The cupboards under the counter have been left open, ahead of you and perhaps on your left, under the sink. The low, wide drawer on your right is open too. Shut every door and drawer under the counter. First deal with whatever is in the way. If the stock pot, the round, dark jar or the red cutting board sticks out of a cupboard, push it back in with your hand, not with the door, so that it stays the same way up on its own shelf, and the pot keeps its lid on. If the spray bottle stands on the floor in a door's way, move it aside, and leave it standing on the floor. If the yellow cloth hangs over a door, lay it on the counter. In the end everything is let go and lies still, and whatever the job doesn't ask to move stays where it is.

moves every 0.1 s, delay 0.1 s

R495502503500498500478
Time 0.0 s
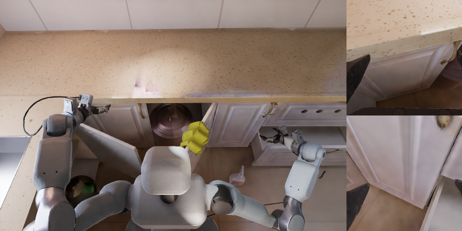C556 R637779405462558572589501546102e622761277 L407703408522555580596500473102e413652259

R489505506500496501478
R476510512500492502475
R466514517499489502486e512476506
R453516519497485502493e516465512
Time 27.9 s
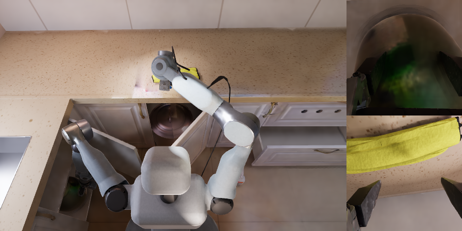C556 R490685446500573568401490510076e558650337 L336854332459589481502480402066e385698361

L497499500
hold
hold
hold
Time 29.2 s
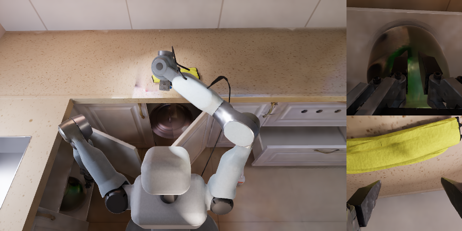C556 R490685446500573568401490510076e558650337 L350841335462591484511487401013e391682356

L520438513506496498500
L518438512507496497500
L515437514508496497500
L513437514507497497500
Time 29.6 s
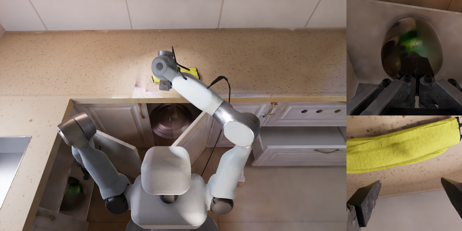C556 R490685446500573568401490510076e558650337 L357812342464593490517496402000e409655339

L511437517507498498500
L509438520507499498500e520473424
L509438522507500497500e509482421
L508437528508502497500
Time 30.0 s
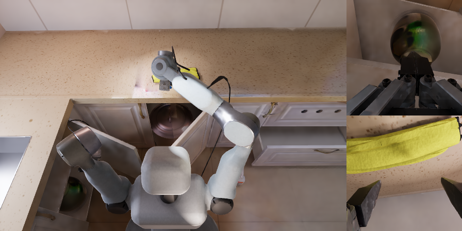C556 R490685446500573568401490510076e558650337 L361787347467594495521503402000e424642314

L506436527507503498500
L505436524506503498500e501501443
L505435523506503498500e490505442
L509435527508504499500
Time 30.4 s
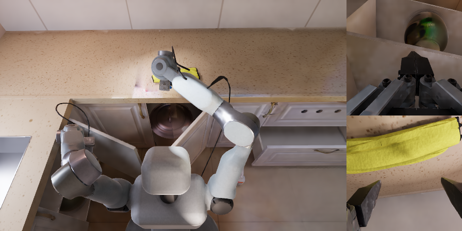C556 R490685446500573568401490510076e558650337 L362762355470595502519509402000e429640291

L510435527508505500500
L515438526506504501500e495506472
L518439528505504502500e488506478
L527443534505505501500
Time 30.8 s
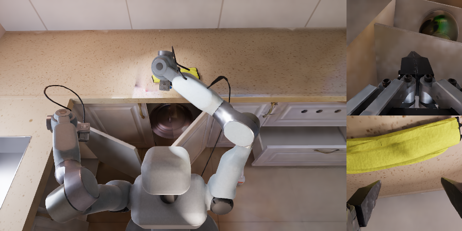C556 R490685446500573568401490510076e558650337 L366737365470595511516516403000e429641279

L529446535505504502500
L534459537502503503500e497498512
L539472539500503503500e490497520
L544498540498504501500
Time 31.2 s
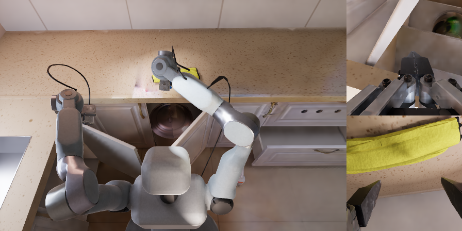C556 R490685446500573568401490510076e558650337 L377718379468593516513521403000e428641281

L544517536496502500500
L541539524493501501500e496497541
L539550516491501501500e489500541
L539560505488501500500
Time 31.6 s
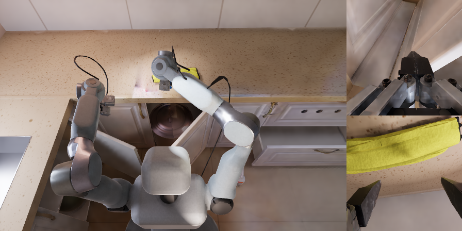C556 R490685446500573568401490510076e558650337 L392726392466594510513516402000e428640295

L535561498487500501500
L529561486486500502500e496506544
L526560479485499502500e490509543
L518549473484498501500
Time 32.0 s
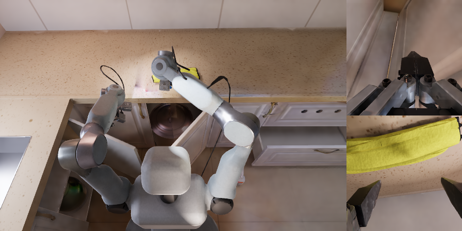C556 R490685446500573568401490510076e558650337 L403749390465593494516499401000e427641312

L508536470484498503500
L497518472485497505500
L493508473485497506500e504507522
L487503473489500506500e497503508
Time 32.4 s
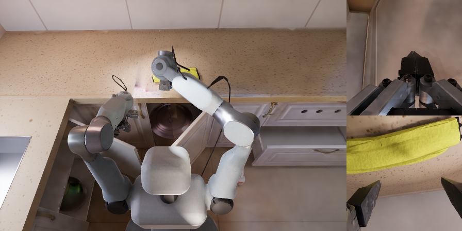C556 R490685446500573568401490510076e558650337 L405760378461588471522479405000e428644324

L487503469491502503500
L481502462494506501500
L476502458496508500500
L474502460499511499500
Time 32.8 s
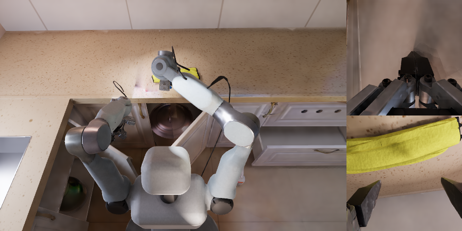C556 R490685446500573568401490510076e558650337 L399761369456583465520471406000e426644324

L473502463501512498500
L471502465500512497500e471499448
L469502467500511497500e472503449
L467503471500511498500
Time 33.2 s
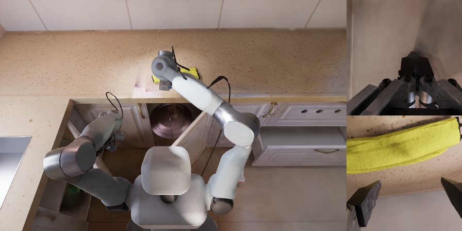C556 R490685446500573568401490510076e558650337 L385761354452584475502472404000e417642303

L466503474499511498500
L465502477497510498500
L464502480497510498500
L462502484497510499500
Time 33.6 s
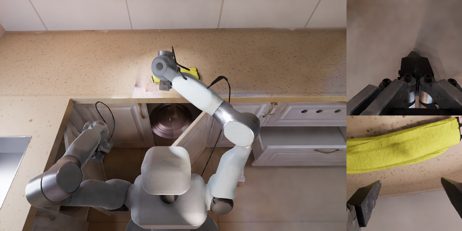C556 R490685446500573568401490510076e558650337 L369761345450584481485470406000e410644286

L461503486497509499500e494507478
L467503490497508499500e495505485
L472501494498506499500
L480501498498505499500
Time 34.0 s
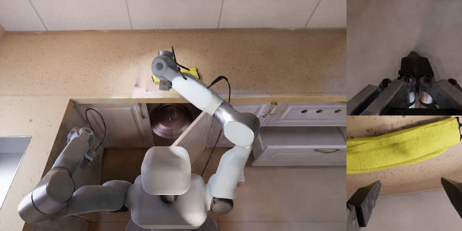C556 R490685446500573568401490510076e558650337 L353761340448584484473466410000e407647278

L485501499499504499500
L493501500
hold
hold
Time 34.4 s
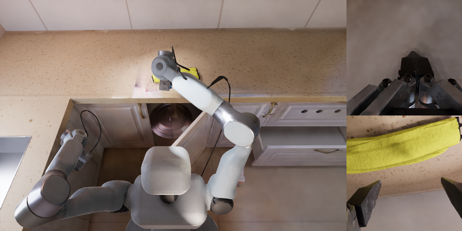C556 R490685446500573568401490510076e558650337 L348762339448584485469465411000e405649276

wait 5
L506501500499502499500
L511502499499504499500
L524507500499508497522
L535510501498511496522
